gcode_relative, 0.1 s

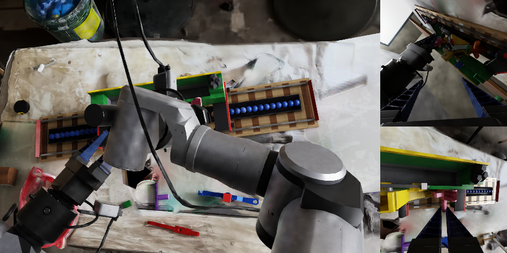R 364 -80 81, 34 -16 -93, 17 -96 23, 12. L 310 78 170, 80 -57 -21, 28 66 -70, 102. Camera 142 -205 855, 26 17 -95, 3 -99 -17

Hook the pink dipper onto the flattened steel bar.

T1 G91 G1 X0.0 Y0.2 Z-0.7 A-0.1 B0.0 C0.1 S0.0
T2 G91 G1 X0.0 Y0.0 Z0.0 A0.0 B0.0 C0.0 S103.4
